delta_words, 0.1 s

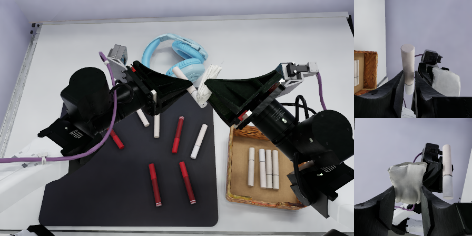R 45 411 264, -68 -19 71, -10 98 17, 37. L -7 469 309, 78 12 62, 12 -99 4, 14. Camera 737, -4 89 45, 100 4 0

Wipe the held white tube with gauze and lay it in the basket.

R right 58 up 71 away 44 tipaway 8 cw 13 tipleft 4 close 37 L right 85 down 32 away 6 tipnear 7 cw 10 tipleft 15 close 14
